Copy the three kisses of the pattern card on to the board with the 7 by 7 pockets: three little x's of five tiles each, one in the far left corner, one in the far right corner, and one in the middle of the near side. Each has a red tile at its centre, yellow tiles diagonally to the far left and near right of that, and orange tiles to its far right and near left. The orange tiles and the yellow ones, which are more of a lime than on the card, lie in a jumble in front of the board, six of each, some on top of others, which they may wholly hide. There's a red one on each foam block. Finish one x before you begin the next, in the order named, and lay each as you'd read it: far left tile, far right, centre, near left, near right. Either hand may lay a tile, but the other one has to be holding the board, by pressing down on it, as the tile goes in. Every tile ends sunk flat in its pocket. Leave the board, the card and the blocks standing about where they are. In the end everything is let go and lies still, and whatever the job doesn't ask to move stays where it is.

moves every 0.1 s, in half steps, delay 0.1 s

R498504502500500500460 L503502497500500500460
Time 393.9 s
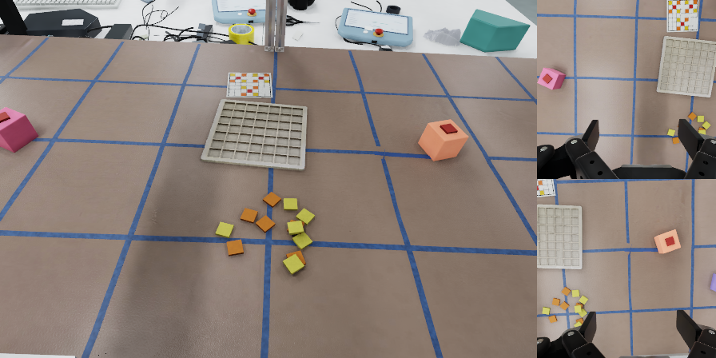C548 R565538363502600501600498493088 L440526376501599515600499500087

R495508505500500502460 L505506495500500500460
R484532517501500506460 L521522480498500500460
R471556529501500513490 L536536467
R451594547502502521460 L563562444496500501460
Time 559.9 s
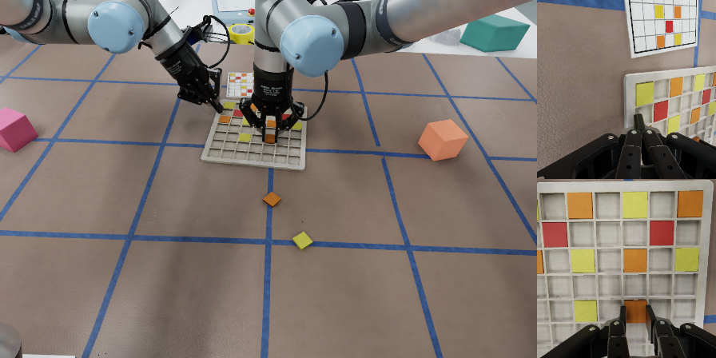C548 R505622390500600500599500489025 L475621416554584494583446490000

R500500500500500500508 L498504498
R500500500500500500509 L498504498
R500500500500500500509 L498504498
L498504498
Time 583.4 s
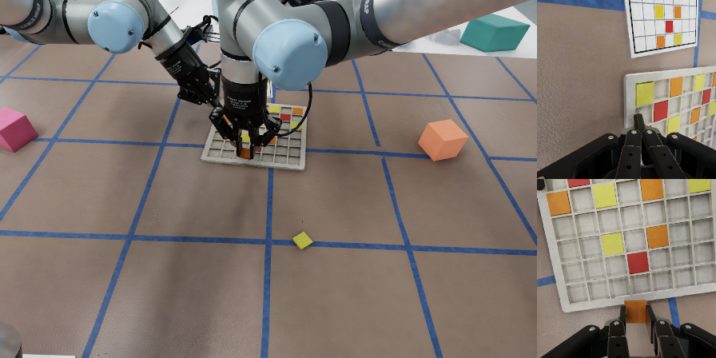C548 R491616372499600500598501478025 L475621416554584494583446490000

R486526528498482500490 L498506498
R493518513498492500490 L498506498
R497512505 L498504498
R500508502 L498504498
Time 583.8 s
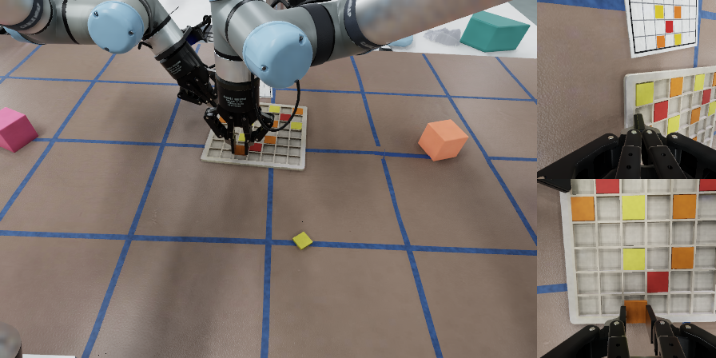C548 R489619377499600500599501488025 L475621416554584494583446490000

R500506500 L498504498
R500506500 L498506498
R500506500 L498506498
R502504500 L498504498
L498504498
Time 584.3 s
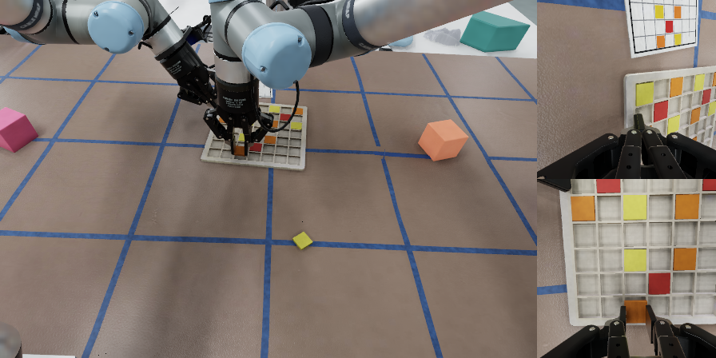C548 R488620377499600500599500488025 L475621416554584494583446490000

L498504498
L498504498
L498504498
R500504500 L498504498
R500506498 L498504498
R500510498 L498504498
R500512498 L498504498
R500512498 L498504498
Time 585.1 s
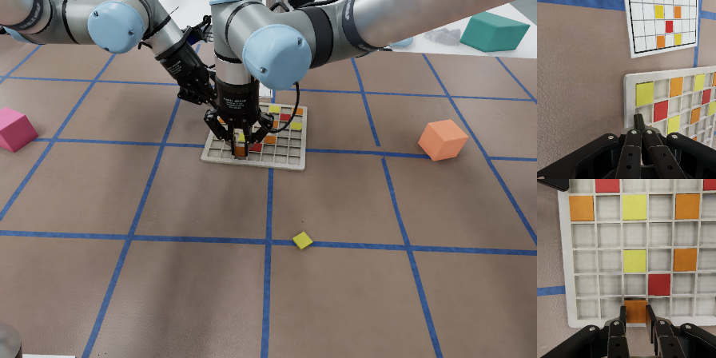C548 R489621377499600500599500488025 L475621416554584494583446490000

R500510500 L498504498
R500506500 L498504498
R498504500 L498504498
L498504498
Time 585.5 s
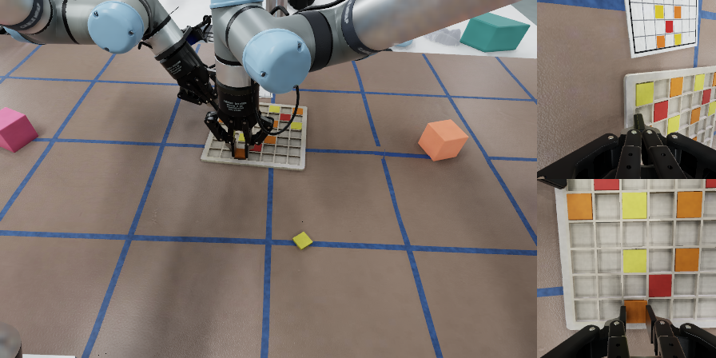C548 R489622377499600500599500488025 L475621416554584494583446490000

L498504498
L498504498
L498504498
L498504498
L498504498
L498504498
L498504498
R502500500500500500514 L498504498
R502500500500500500508 L498504498
R502500500500500500508 L498504498
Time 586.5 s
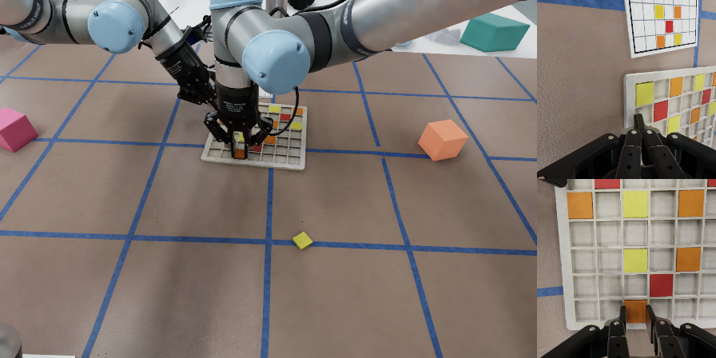C548 R488622377499600500599500488025 L475621416554584494583446490000

R502500500500500500508 L498504498
L498504498
L498504498
L498504498
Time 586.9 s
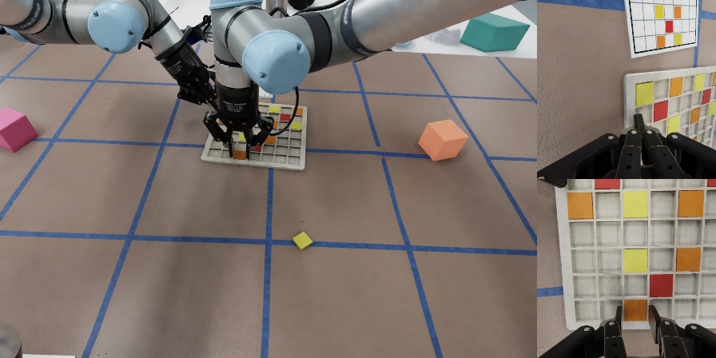C548 R489622377499600500599500488032 L475621416554584494583446490000

L498504498
L498504498
L498504498
L498504498
L498504498
R498494500 L498504498
R498488500 L498504498
R504472491500496500500 L498504498
R510456482500492500500 L498504498
R529454449500480500500 L498504498
R547460416500468500500 L498504498
R570472376500454500500 L498504498
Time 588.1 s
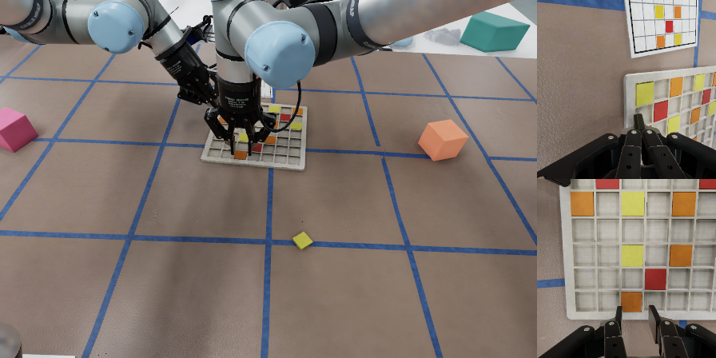C548 R490618375500600500600500492032 L475621416554584494583446490000

R588482347502442500500 L498504498
R602490323502434500500 L498504498
R608496311500430500500 L498504498
R612498305500428498500 L498504498
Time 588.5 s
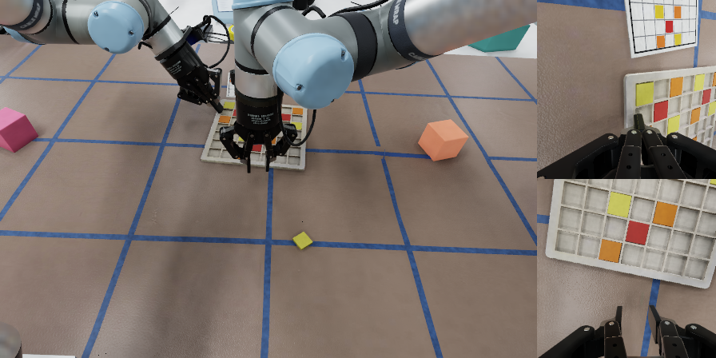C548 R500615358500600500599500514032 L475621416554584494583446490000

R612500303500428498500 L498504498
R602500322500434500500 L498504498
R592502342500442500500 L498506498
R568502384500456500500 L498506498
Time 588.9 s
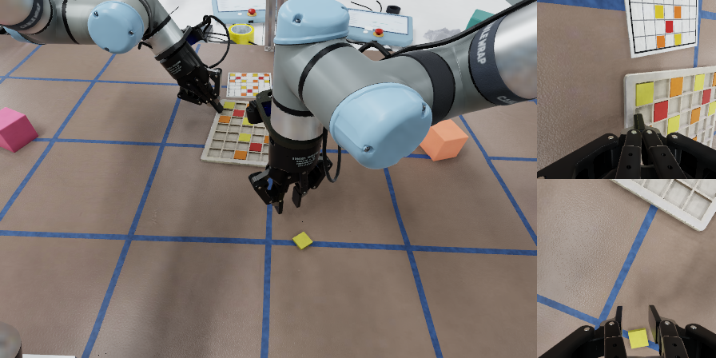C548 R513615335500600500591500542032 L475621416554584494583446490000

R546504418500470500500 L498504498
R527504451500482500500 L498504498
R516502473500490500500 L498504498
R507502487 L498506498
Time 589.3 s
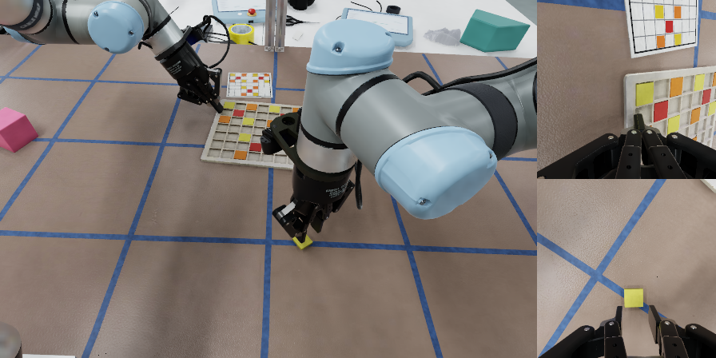C548 R519615324500600500584500555032 L475621416554584494583446490000

R503500495 L498506498
L498506498
L498506498
L498506498
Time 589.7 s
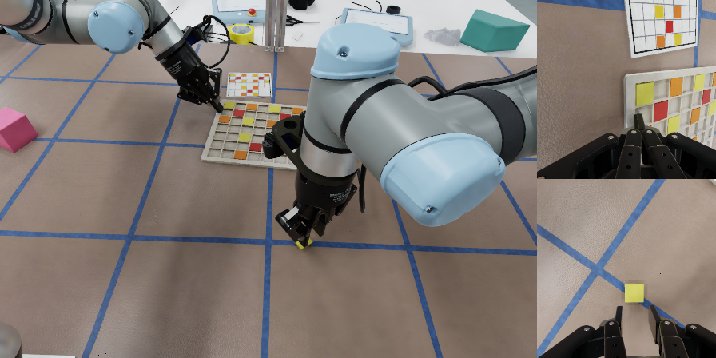C548 R520616323500600500583500556032 L475621416554584494583446490000

L498506498
R497512505 L498504498
R494522511 L498504498
R491532514 L498504498
R488538518 L498504498
R491538514 L498504498
R492536510 L498504498
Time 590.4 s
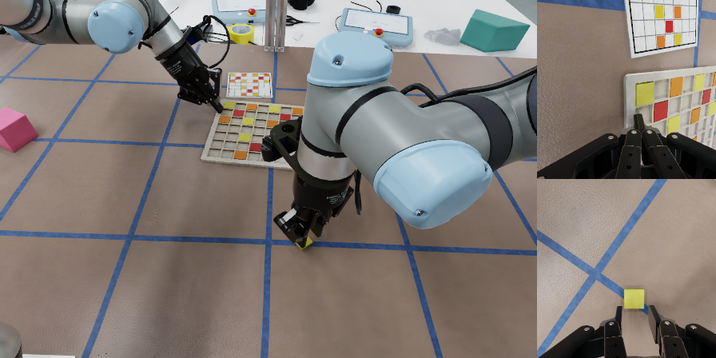C548 R519619324500600500583500556032 L475621416554584494583446490000

R494530507 L498504498
R497524503 L498504498
R498518502 L498504498
R498514500 L498504498
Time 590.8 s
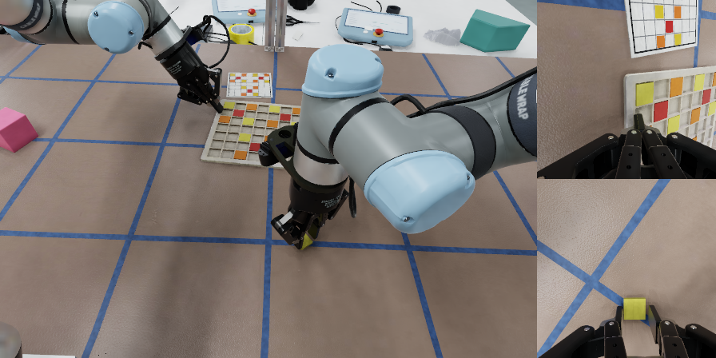C548 R519622325500600500583500556032 L475621416554584494583446490000

R498510500 L498504498
R498506498 L498504498
R500504498 L498504498
L498504498
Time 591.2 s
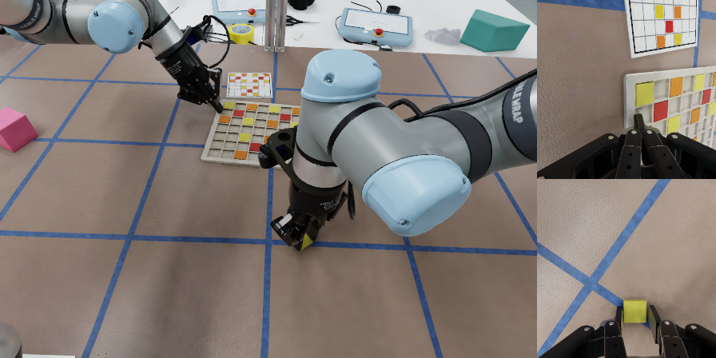C548 R519623325500600500583500556032 L475621416554584494583446490000

L498504498
L498504498
L498504498
L498504498
L498504498
R500500500500502500467 L498504498
R500500500500502500467 L498504498
R500500500500502500467 L498504498
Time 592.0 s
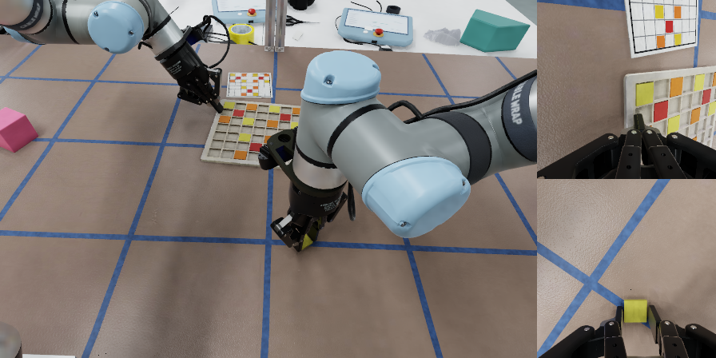C548 R519624325500600500583500556032 L475621416554584494583446490000

R500500500 L498504498
R500500500500500500476 L498504498
R500500500500500500476 L498504498
R500500502500500500476 L498504498
R500500500 L498504498
R500500500 L498504498
L498504498
L498504498
L498504498
R500498502 L498504498
R500494502 L498504498
R500490500 L498504498
R497472505 L498504498
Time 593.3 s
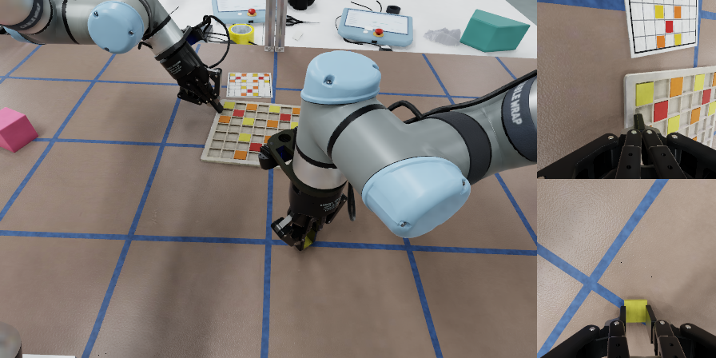C548 R519624325500600500583500555025 L475621416554584494583446490000

R496456511502504500490 L498504498
R488448538502514500490 L498504498
R480446563502524500490 L498504498
R467458607500542500490 L498504498
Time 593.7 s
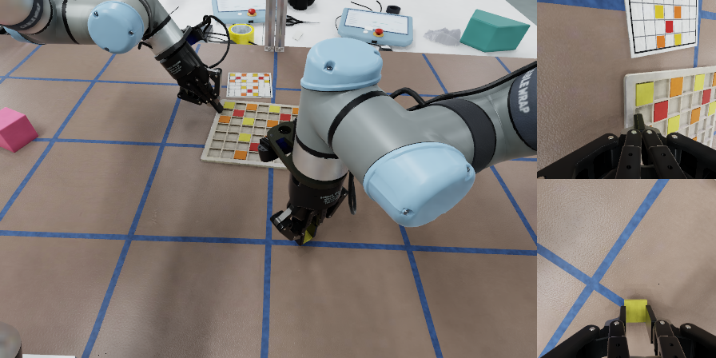C548 R518620326500600500584500554025 L475621416554584494583446490000

R457470644500558500490 L498504498
R448484675500570500490 L498504498
R441492696500578500490 L498504498
R440498702500580500490 L498504498
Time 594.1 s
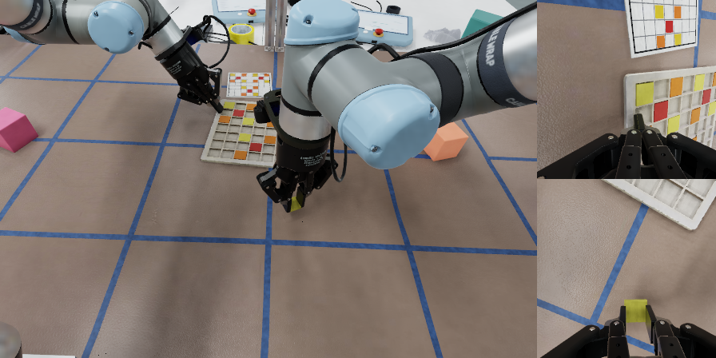C548 R512615344500600500595500531025 L475621416554584494583446490000

R440502700500580500490 L498504498
R448516673500568500490 L498504498
R458528646500558500490 L498504498
R472532602500540500490 L498504498
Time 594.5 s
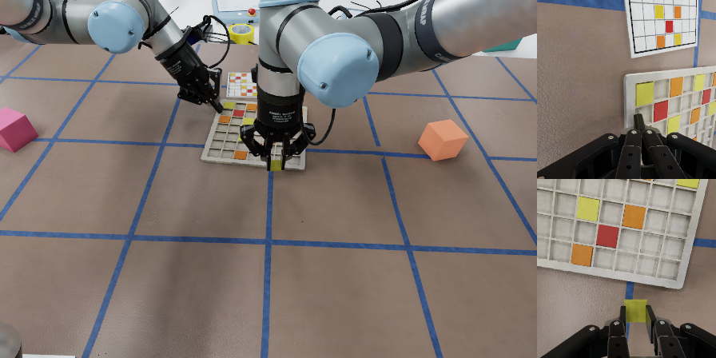C548 R506616365500600500600500504025 L475621416554584494583446490000

R481532568500526500490 L498504498
R490524539500516500490 L498504498
R496516520500508500490 L498504498
R497508512 L498504498
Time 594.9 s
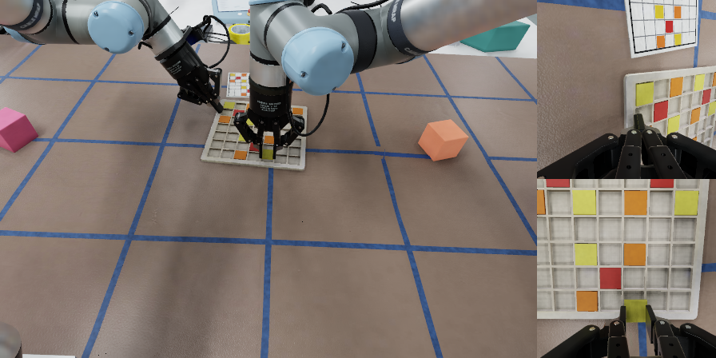C548 R503619374500600500600500490025 L475621416554584494583446490000

R501504506 L498504498
R501502504 L498504498
L498504498
L498504498
L498504498
L498504498
L498504498
L498506498
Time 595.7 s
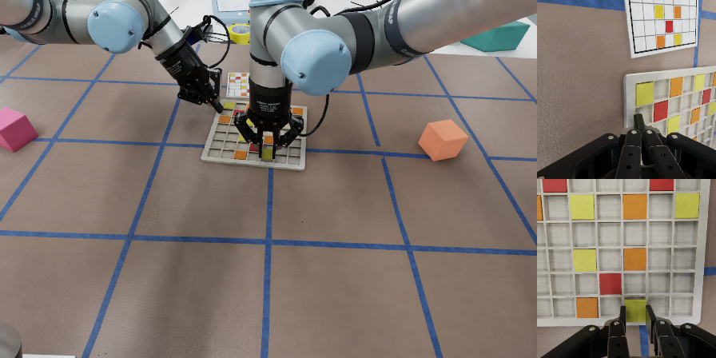C548 R503620376500600500599500489025 L475621416554584494583446490000

R500502500 L498506498
R500506500 L498506498
R500510498 L498506498
R500512498 L498504498
R500510498 L498506498
R500510498 L498506498
R500508498 L498506498
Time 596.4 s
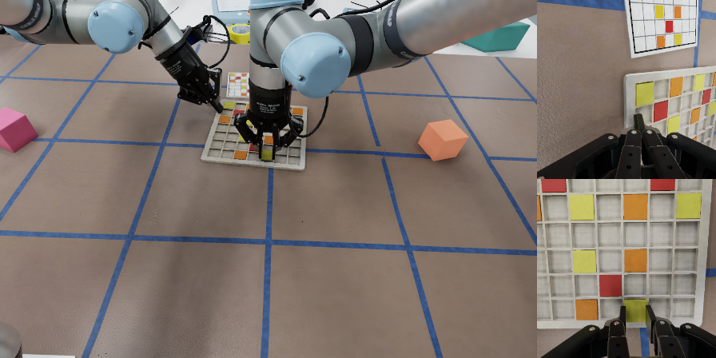C548 R503621376500600500599500489025 L475621416554584494583446490000

R500506498 L498506498
R500504498 L498506498
R501502496 L498506498
L498506498
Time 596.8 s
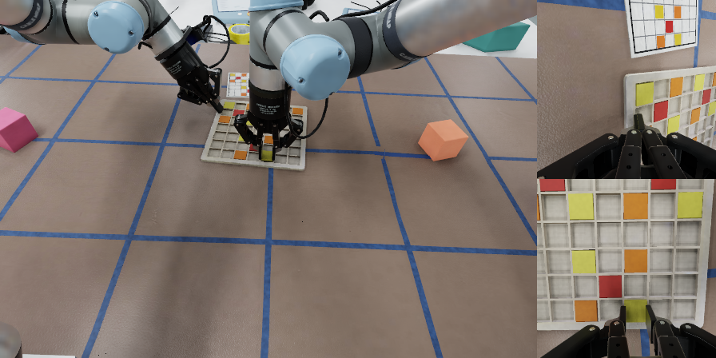C548 R503622376500600500599500489025 L475621416554584494583446490000

L498504498
L498504498
L498504498
L498504498
L498504498
R500498502500500500514 L498504498
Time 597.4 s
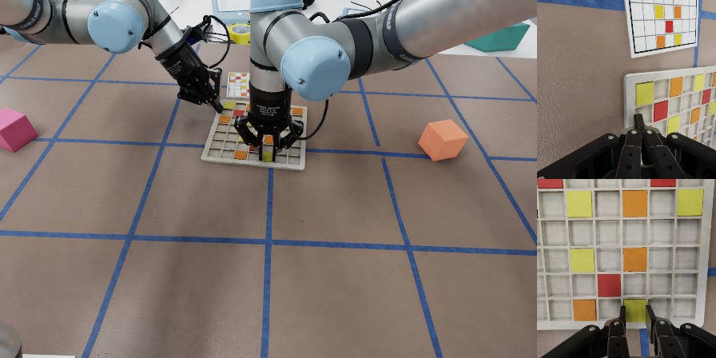C548 R503622375500600500599500489025 L475621416554584494583446490000

R500498502500500500508 L498504498
R500498502500500500508 L498504498
R500498502500500500508 L498504498
L498504498
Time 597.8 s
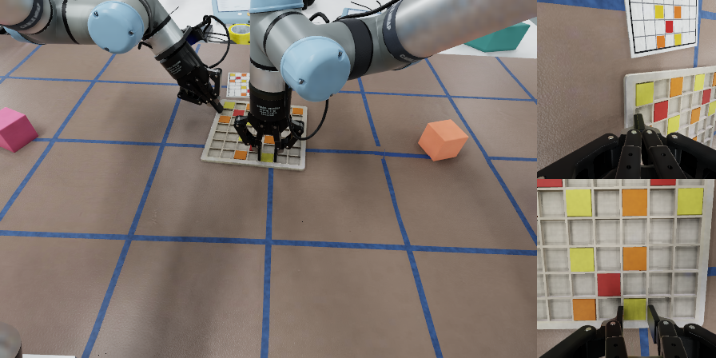C548 R503622375500600500599500489032 L475621416554584494583446490000

L498504498
L498504498
L498504498
L498504498
L498504498
L498504498
L498504498
R500498498 L498504498
R500496498 L498504498
R500482500 L498504498
R498468500 L498504498
R498444502500500500540 L498504498
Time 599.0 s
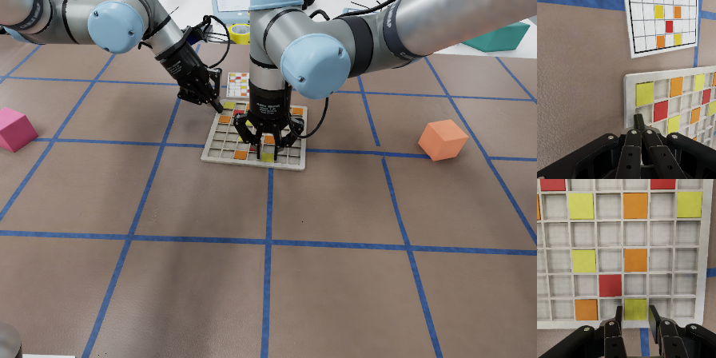C548 R503621376500600500599500489032 L475621416554584494583446490000

R495422505500500500540 L498506498
R494404507500500500540 L498506498
R492392509500500500540 L498506498
R492388510500500500538 L498506498
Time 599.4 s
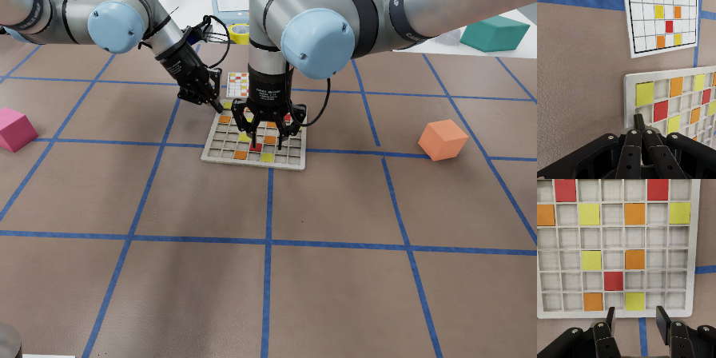C548 R503611376500600500599500489065 L475621416554584494583446490000

R491388512500500500522 L498504498
R492402510500500500515 L498504498
R492416509500500500514 L498506498
R494440507 L498506498
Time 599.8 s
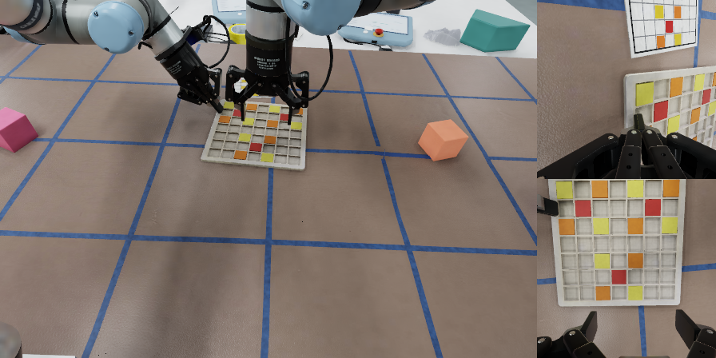C548 R502600378500600500599500489087 L475621416554584494583446490000

R495460505 L498506498
R497476503 L498506498
R498488502 L498506498
R498494500 L498506498
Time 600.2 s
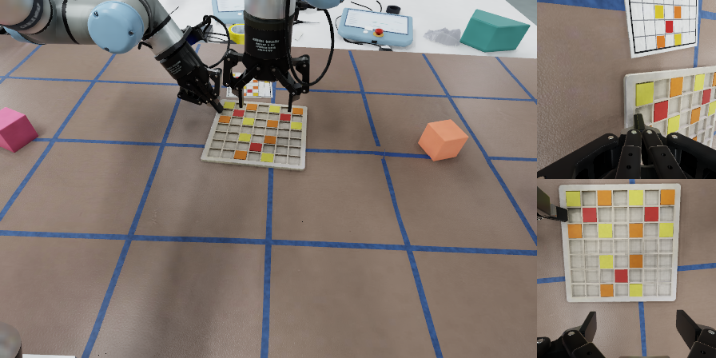C548 R501594378500600500599500489087 L475621416554584494583446490000

L498506498
L498506498
L498504498
L498504498
L498504498
L498502498
L498500498
L495482497
L489466496
L473436494
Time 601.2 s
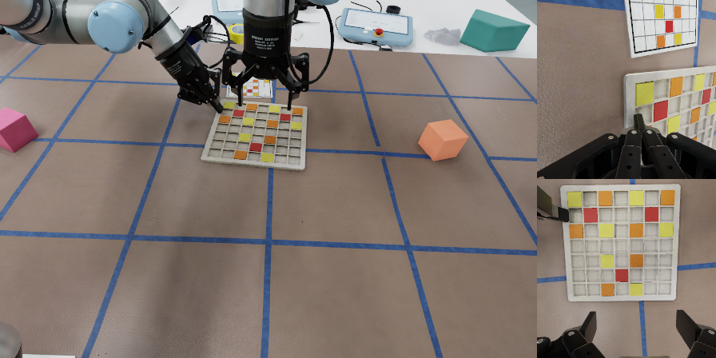C548 R501594378500600500599500489087 L475621415554584494583446490000

L458408495
L440390493500500500540
L426380492500500500540
L424386492500500500540
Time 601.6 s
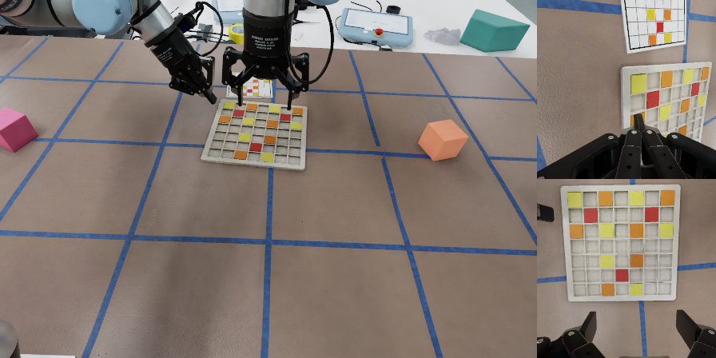C548 R501594378500600500599500489087 L470612414554584494583446490000

L426398492500500500540
L444422494502500500540
L458444495502500500540
L474464496502500500540
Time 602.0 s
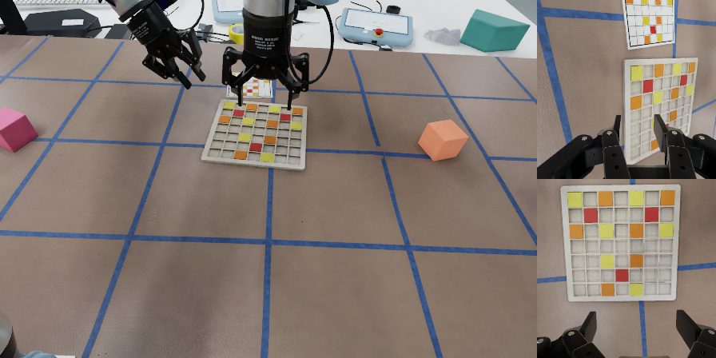C548 R501594378500600500599500489087 L462600413554584494583446490040

L486478499500500500540
L492488500500500500538
L496492501500500500525
L498494502500500500511
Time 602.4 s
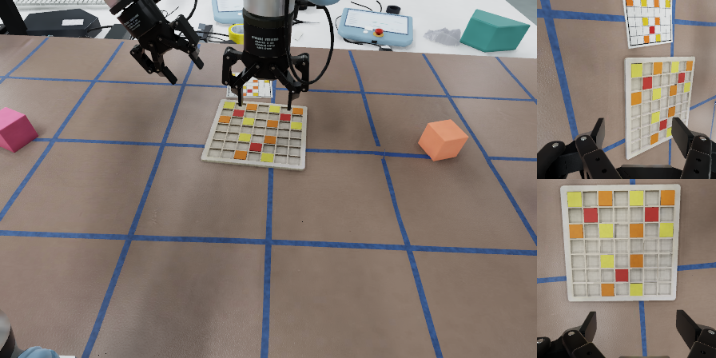C548 R501594378500600500599500489087 L460598413554584494583446490078

L498494502500500500507
L498496502
hold
hold
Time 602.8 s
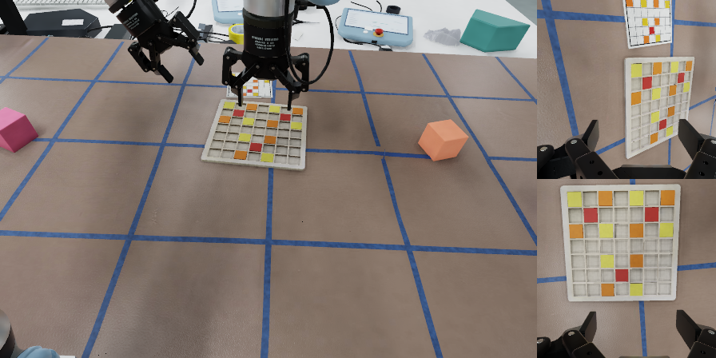C548 R501594378500600500599500489087 L460597413554584494583446490088

hold
hold
hold
hold
